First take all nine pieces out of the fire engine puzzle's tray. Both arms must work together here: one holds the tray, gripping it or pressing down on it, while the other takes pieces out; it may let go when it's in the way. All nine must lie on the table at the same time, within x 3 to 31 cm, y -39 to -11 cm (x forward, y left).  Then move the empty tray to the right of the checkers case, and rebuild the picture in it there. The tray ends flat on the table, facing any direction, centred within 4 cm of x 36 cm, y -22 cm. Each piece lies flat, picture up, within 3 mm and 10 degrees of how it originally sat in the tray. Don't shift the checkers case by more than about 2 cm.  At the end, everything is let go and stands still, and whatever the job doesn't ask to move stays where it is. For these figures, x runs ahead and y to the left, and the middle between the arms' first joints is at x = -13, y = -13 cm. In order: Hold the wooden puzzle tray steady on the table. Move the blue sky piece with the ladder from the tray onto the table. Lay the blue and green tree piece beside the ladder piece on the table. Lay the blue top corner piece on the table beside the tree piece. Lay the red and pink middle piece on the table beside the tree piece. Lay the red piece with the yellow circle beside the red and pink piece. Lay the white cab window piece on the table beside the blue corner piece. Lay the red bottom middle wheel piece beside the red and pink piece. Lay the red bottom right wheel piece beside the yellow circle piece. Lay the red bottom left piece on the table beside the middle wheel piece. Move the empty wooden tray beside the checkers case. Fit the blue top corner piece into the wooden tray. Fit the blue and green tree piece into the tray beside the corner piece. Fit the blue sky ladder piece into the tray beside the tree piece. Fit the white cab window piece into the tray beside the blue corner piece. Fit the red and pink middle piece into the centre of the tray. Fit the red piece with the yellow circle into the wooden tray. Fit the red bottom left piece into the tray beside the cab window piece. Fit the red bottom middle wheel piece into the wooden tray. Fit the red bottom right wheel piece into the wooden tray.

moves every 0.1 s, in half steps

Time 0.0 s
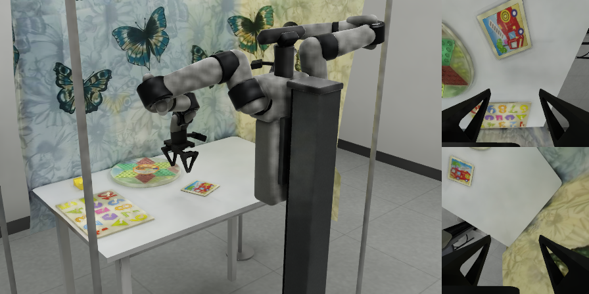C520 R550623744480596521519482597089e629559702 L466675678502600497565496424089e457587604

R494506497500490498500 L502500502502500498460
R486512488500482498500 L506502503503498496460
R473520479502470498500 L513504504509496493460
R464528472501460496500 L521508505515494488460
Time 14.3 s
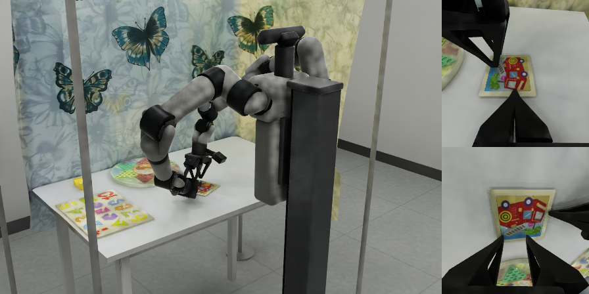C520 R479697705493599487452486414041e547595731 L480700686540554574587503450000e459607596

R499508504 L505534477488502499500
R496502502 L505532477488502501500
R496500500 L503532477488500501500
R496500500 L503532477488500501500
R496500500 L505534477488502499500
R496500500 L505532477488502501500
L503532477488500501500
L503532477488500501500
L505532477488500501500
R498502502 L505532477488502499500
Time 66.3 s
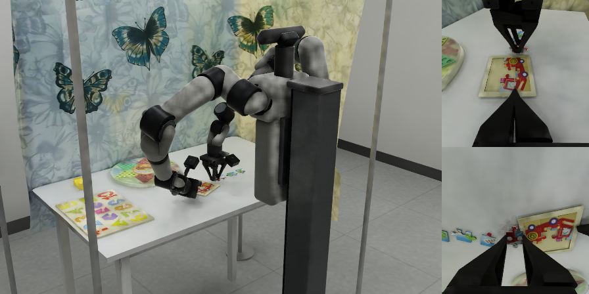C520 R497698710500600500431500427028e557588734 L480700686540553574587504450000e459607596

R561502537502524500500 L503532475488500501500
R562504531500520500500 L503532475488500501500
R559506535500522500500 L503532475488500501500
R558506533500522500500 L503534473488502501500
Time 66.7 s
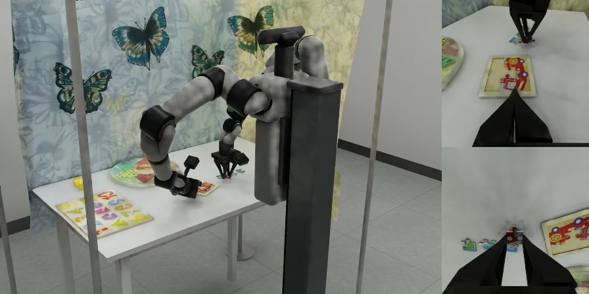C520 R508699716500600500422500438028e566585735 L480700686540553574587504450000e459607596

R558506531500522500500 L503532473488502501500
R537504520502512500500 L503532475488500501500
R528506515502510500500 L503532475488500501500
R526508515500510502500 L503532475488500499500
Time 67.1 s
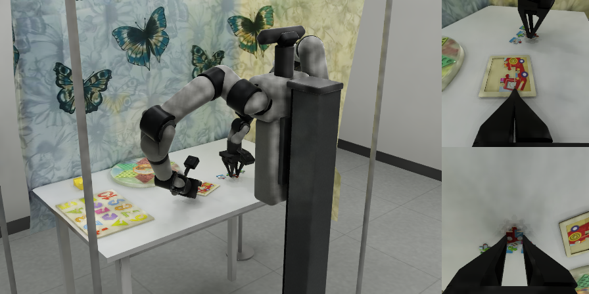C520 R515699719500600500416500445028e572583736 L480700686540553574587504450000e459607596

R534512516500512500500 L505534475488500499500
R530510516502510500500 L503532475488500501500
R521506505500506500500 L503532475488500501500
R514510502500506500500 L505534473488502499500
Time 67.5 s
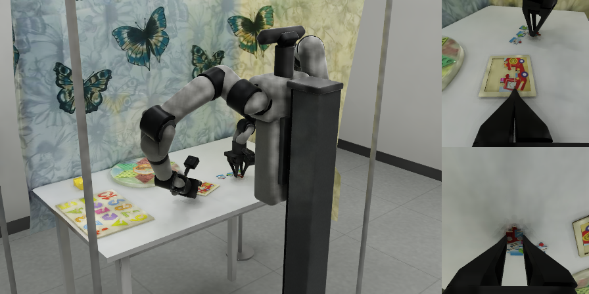C520 R519700722499600500414500450028e575583736 L480700686540553574587504450000e459607596

R511516505 L503532475488502501500
R508514503 L503532475488500501500
R510510501500502498514 L503532475488500501500
R506506503500502500514 L503532473488500501500
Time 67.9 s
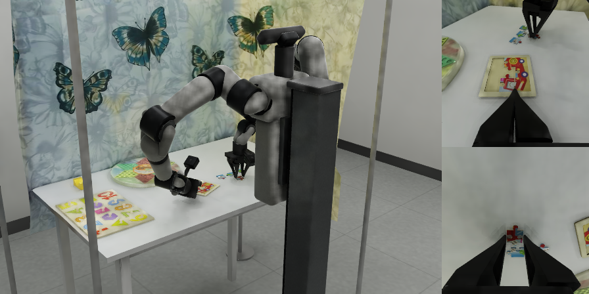C520 R519701722499600500413499451035e576583736 L480700686540553574587504450000e459607596

R504506503502502500509 L503534473488500501500
R504506503 L503532475488502501500
R506506503 L503532475488502499500
R506504501 L503532475488500501500
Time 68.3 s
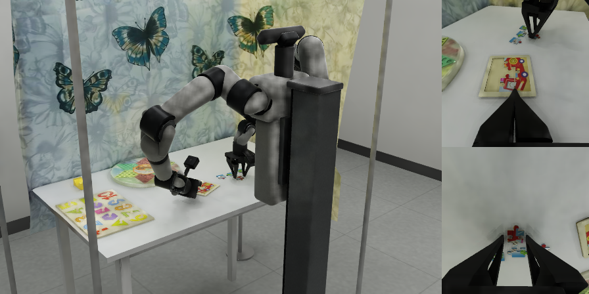C520 R520702722499600500413499451040e576583736 L480700686540553574587504450000e459607596

R502494502 L503532475488500501500
R500484502 L503532473488500501500
R502486504 L503532473488500499500
R500492500 L503532475488500501500
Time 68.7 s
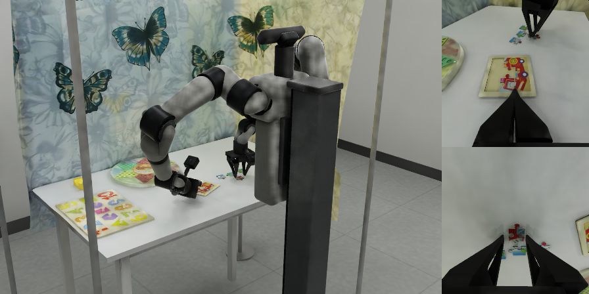C520 R520701722499600500412499452040e576583736 L480700686540553574587504450000e459607596

L503532475488500501500
R502498498 L503532475488500501500
R502498498 L503532475488500501500
L503532475488502501500
L503532473488500501500
L503532475488500501500
L505532475488502499500
L505532475488500499500
R482494488500488500500 L503532475488500501500
R463488478500476500500 L503532475488500501500
R440490469500472500460 L503532475488500501500
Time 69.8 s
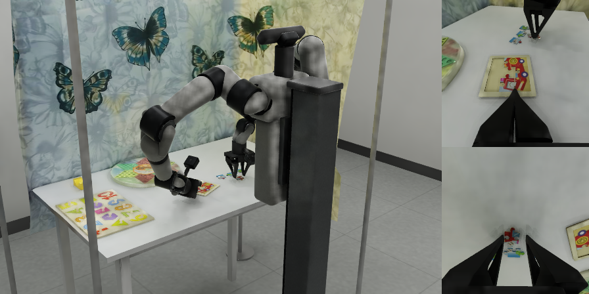C520 R517699718501600499417500445032e573583736 L480700686540553574587504450000e459607596

R422494471500472502460 L505534473488502499500
R424500469500472502475 L503532475488502501500
R451502476502482502500 L503532475488500501500
R452504470500482502500 L503532475488500501500
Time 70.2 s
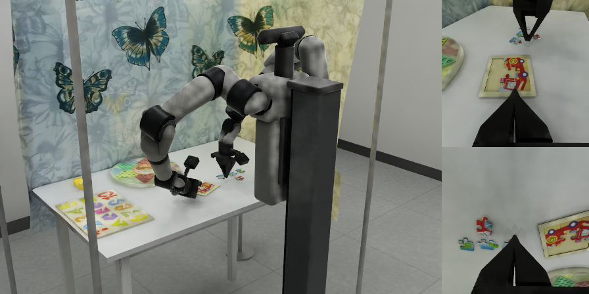C520 R506698713500600499426500433000e563585735 L480700686540553574587504450000e459607596

R440504469500478502500 L503534473488500501500
R421502463500474502500 L503534473488500501500
R446502468500480502500 L505532475488502501500
R450506472500480502500 L503532473488502501500
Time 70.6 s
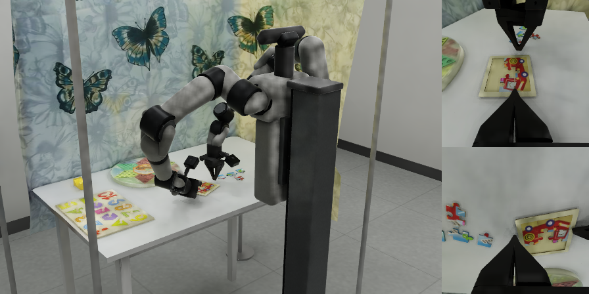C520 R495699708500600499436500423000e554588732 L480700686540553574587504450000e459607596

R448508474500478500500 L503532475488500501500
R442504473500480502500 L503532475488500501500
R463506474498478502500 L503532473488500499500
R480512486500478502500 L503532475488500499500
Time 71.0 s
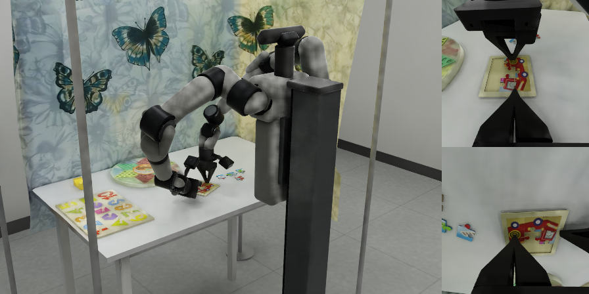C520 R488700704501600500448501414000e548592730 L480700686540553574587504450000e459607596

R485512494500488502500 L503532475488500501500
R489512493 L503532475488500501500
R486508488 L503532473488502501500
R480504484 L503532473488502501500
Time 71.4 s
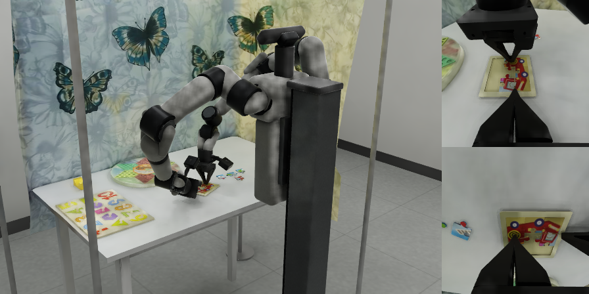C520 R487701704501600501451501413000e546593729 L480700686540553574587504450000e459607596

R477504479 L503532475488500501500
R477504477 L503532475488500501500
R481504480 L503532473488500499500
R486504484 L503532473488500501500
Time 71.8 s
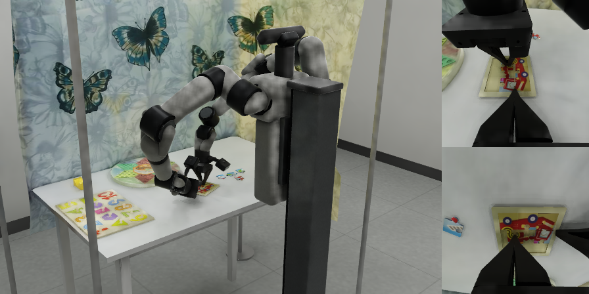C520 R484701703500600501452501412000e544594728 L480700686540553574587504450000e459607596

R490504485 L503532475488500501500
R492494487496500502540 L505532475488502499500
R493484489496500502540 L503532473488502501500
R495488495498500502532 L503532475488500501500
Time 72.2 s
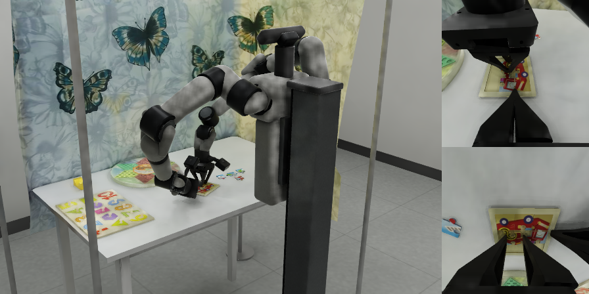C520 R484701701500600500452500412034e544593728 L480700686540553574587504450000e459607596

R494492499500500502512 L503532475488500501500
R492496501 L503534473488500501500
R492496499 L503532473488502501500
R494496499 L505532473488502499500
R494498499 L503532475488500501500
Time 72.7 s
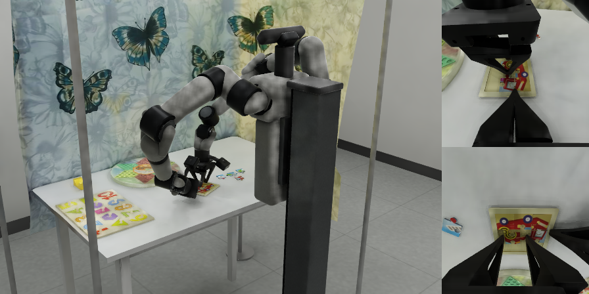C520 R484700701500600500452500412040e544593728 L480700686540553574587504450000e459607596

R494498499 L503532475488500501500
R496498500 L503532475488500501500
L503532473488502501500
L503532473488500501500
L503532475488500501500
R499500504500498498500 L503532475488502501500
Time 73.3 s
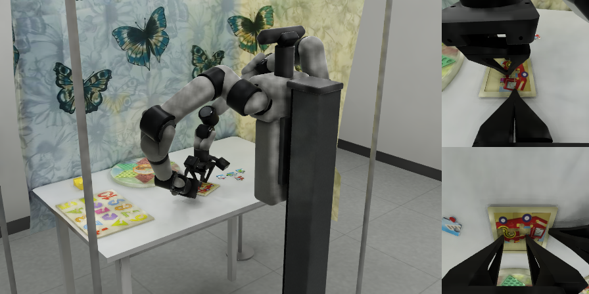C520 R484700701500600500452500412040e544593728 L480700686540553574587504450000e459607596

R497500506502494498500 L503534473488500499500
R499510506 L503532475488500501500
R500518498 L503532475488500501500
R502518500 L503532473488502501500
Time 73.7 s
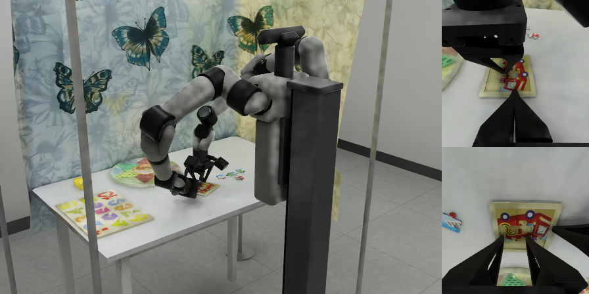C520 R483701702500600501453501412040e543594727 L480700686540553574587504450000e459607596

R503518496 L505532473488502501500
R503512496 L503532475488500501500
R505508495 L503532475488500501500
R506506497500498498482 L503534473488500499500
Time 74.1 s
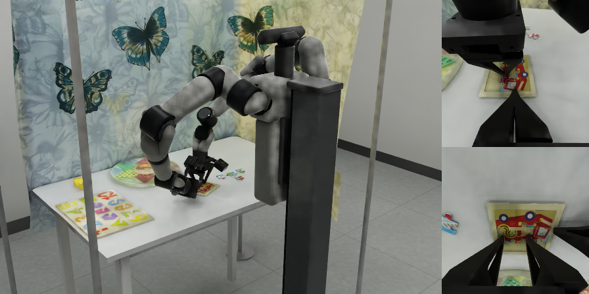C520 R483702702500600501453501412036e543595727 L480700686540553574587504450000e459607596

R506506497500498498482 L503532473488500501500
R506506497500498498491 L503532475488500501500
R506506497500498498495 L503532473488500501500
R506506497500498500495 L503534473488500501500
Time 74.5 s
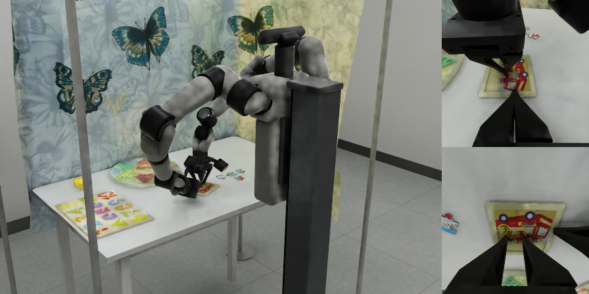C520 R482702702500600501453501412027e543595727 L480700686540553574587504450000e459607596

R506504497500500500495 L503532473488502499500
R506492497500500498505 L503532473488502501500
R506480499 L503532475488500501500
R504484500 L503532475488500501500
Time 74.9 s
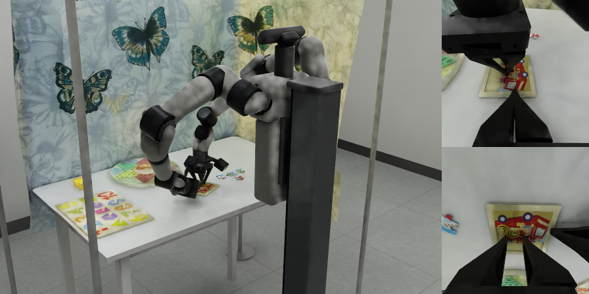C520 R483701701500600501453501412027e543594727 L480700686540553574587504450000e459607596

R502490504 L503532473488500501500
R503496506 L505532473488500499500
R503496506 L503532473488500499500
R502496504 L503532475488500501500
R502496504 L503532475488500501500
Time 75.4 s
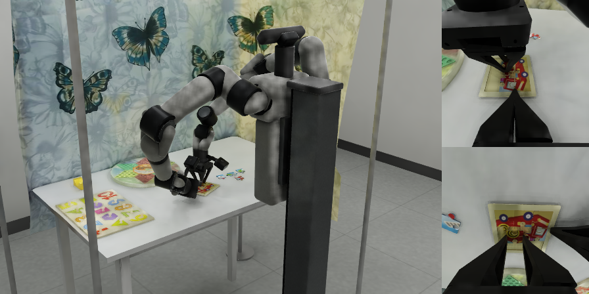C520 R483700702500600501453501412027e543593727 L480700686540553574587504450000e459607596

L503532473488502501500
L503532473488502501500
L503532475488500501500
R513494506500512500500 L503532475488500501500
R528488513500524502500 L503532473488500501500
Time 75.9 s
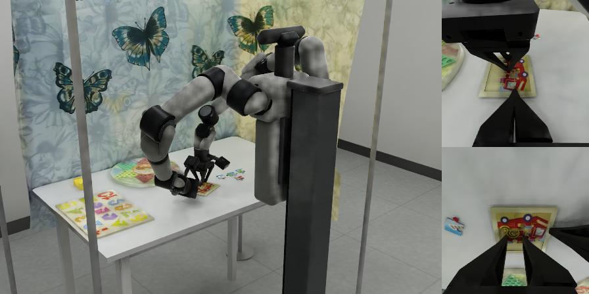C520 R485699701500600500449500414027e545592728 L480700686540553574587504450000e459607596

R546492529500530502500 L503532473488502501500
R565502538502530500500 L503532473488502499500
R559504537502526500500 L503532473488500501500
R556502531500526500500 L503532475488500501500
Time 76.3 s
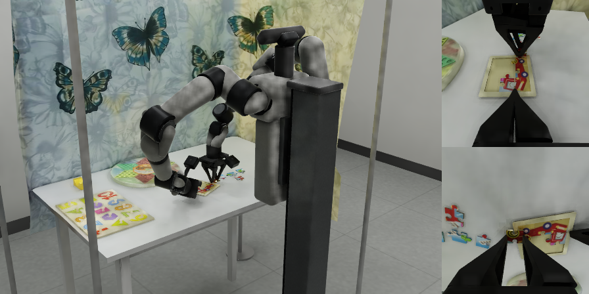C520 R496699707501600501434501425027e555588733 L480700686540553574587504450000e459607596

R554502530500526502500 L503532473488500501500
R556506529500524502500 L505532473488502501500
R530504518500514502500 L503532473488502501500
R520504514500514502500 L503532473488500501500
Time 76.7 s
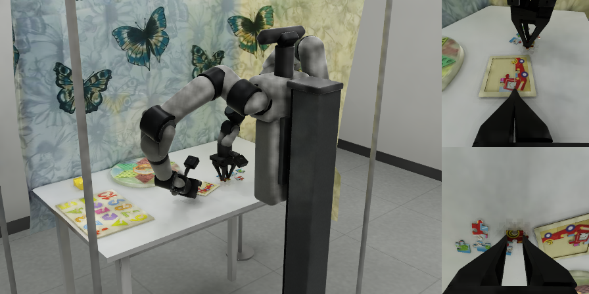C520 R505699711501600501425501434027e563586735 L480700686540553574587504450000e459607596

R520506512498518502500 L503532475488500501500
R530512512498518500500 L505532473488500499500
R524512513500514502500 L503532473488500499500
R515508504500510502500 L503534473488500501500
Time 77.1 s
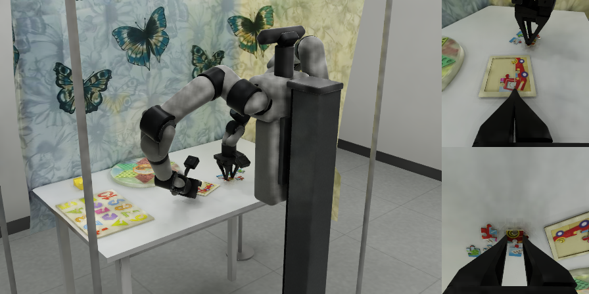C520 R510700714500600501418501442027e567586736 L480700686540553574587504450000e459607596

R508510501498516502500 L503532475488500501500
R502514500498522502500 L503532473488502501500
R502512498498516500500 L503532473488500501500
R500506496498506500514 L503532475488500501500
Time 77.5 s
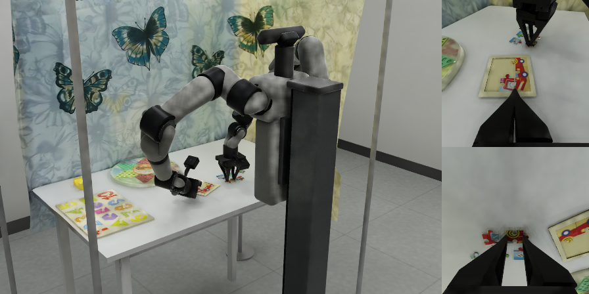C520 R511702714500600500413500451029e568587736 L480700686540553574587504450000e459607596

R498502498500502502514 L503532473488502501500
R498502498500502502510 L503532473488502501500
L503532475488500501500
L503532473488500501500
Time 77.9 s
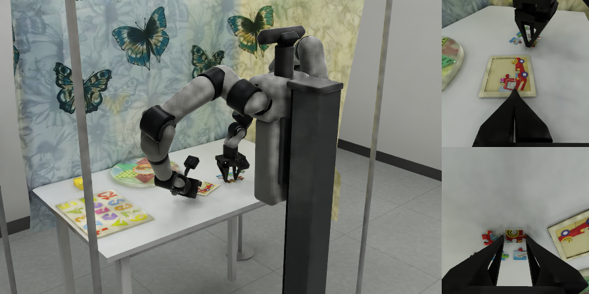C520 R511702714500600500413500451040e568587736 L480700686540553574587504450000e459607596

L503532473488500501500
L503532473488500499500
R500492500 L505532475488502499500
R498482500 L503534473488500501500
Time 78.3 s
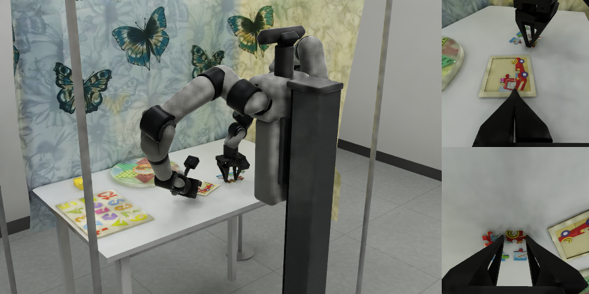C520 R511702714500600500412500452040e569587736 L480700686540553574587504450000e459607596

R500486500 L503532473488500501500
R497492504 L503532473488500501500
R498496502 L503532473488500501500
R498496500 L503532473488502501500
R498496502 L505532473488502499500
R498496500 L503532473488500501500
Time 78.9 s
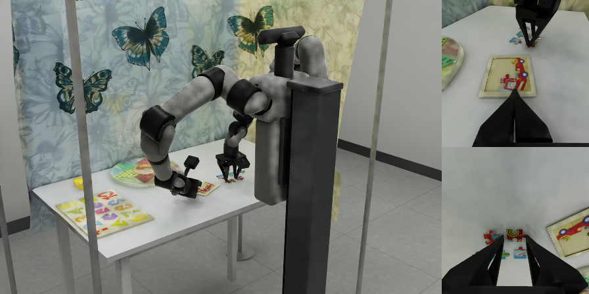C520 R511701714499600500412499452040e569586736 L480700686540553574587504450000e459607596

R498496500 L503532473488500501500
L503532475488500501500
L503532475488502501500
L505534473488502499500
R482494488498488502500 L503532473488500501500
R465488476496478502500 L503532473488500501500
R443492465497472504460 L503532475488500501500
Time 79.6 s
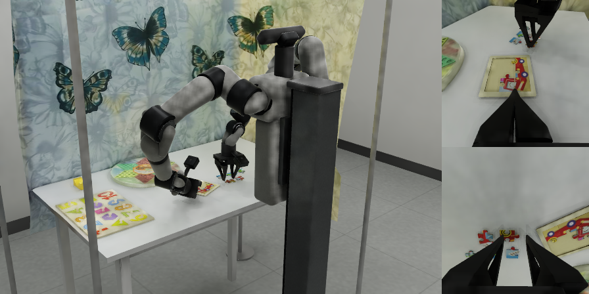C520 R507699710499600497417497445033e567586736 L480700686540553574587504450000e459607596

R435500464499472506460 L503532473488502501500
R436504457499472504475 L503532473488500501500
R462506466498482502495 L503532473488500501500
R460506467498482502500 L503532473488502501500
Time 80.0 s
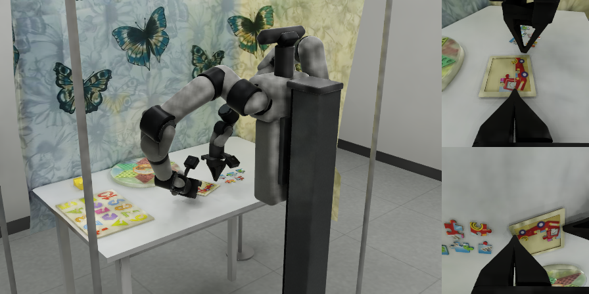C520 R496698703496600495426494433000e558589734 L480700686540553574587504450000e459607596

R451508466498476502500 L505534473488502499500
R434506456497472504500 L503532473488500501500
R457506463497482504500 L503532475488500501500
R460510467497480504500 L503532473488500501500
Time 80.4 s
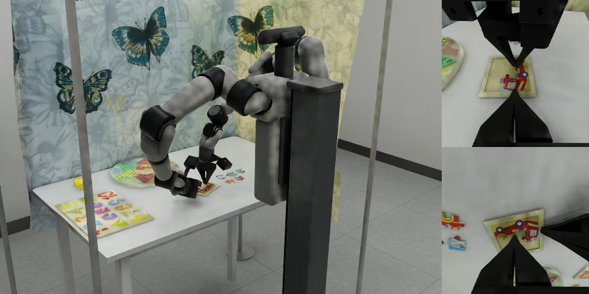C520 R487698697495600493437491423000e550592731 L480700686540553574587504450000e459607596

R449514464496474502500 L505534473488502499500
R451508464497480504500 L503532473488500501500
R472508467495480505500 L503532475488500501500
R490514483496480502500 L503532473488500499500
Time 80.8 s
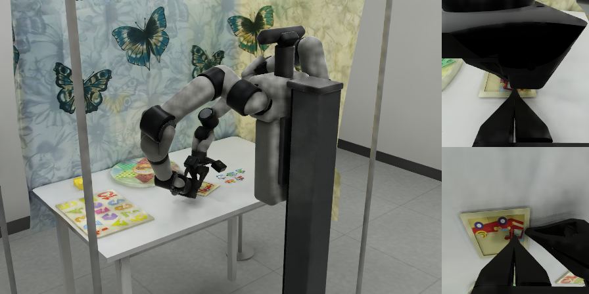C520 R480700692495599490449488415000e544596728 L480700686540553574587504450000e459607596

R492516499500490502500 L503532473488502501500
R493512495 L503532475488500501500
R500510504502496500500 L503532473488500501500
R506508517508498497500 L503532473488500501500
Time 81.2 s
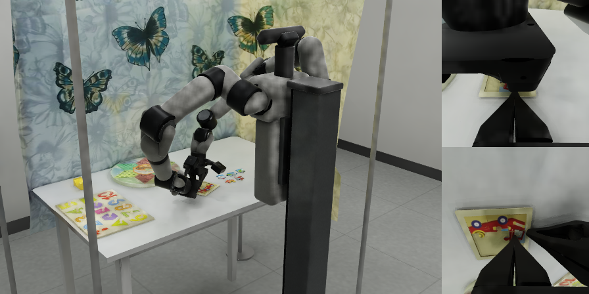C520 R479701692495599490451488413000e543597727 L480700686540553574587504450000e459607596

R511506527511498495500 L503534473488502501500
R514508533513500492500 L503532475488502501500
R516510534513500492500 L503532473488500501500
R519510536513498492500 L503532473488500501500
